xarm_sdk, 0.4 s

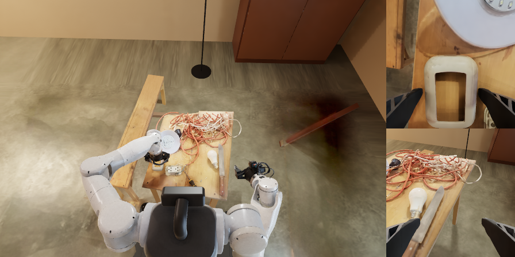R 351 -296 166, 77 22 -60, 29 -96 1, 82. L 426 176 17, 0 0 -100, 0 -100 0, 76. Camera -114 -18 1222, 55 -1 -84, 1 -100 2
right.set_servo_cartesian([350.7, -296.3, 165.7, 179.1, -53.1, 17.3])
right.set_gripper_position(850)
left.set_servo_cartesian([425.5, 176.5, 16.6, 179.9, 0.0, 0.0])
left.set_gripper_position(785)

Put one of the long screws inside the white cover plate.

left.set_servo_cartesian([424.5, 175.3, 32.0, 179.8, 0.0, -0.1])
left.set_gripper_position(746)
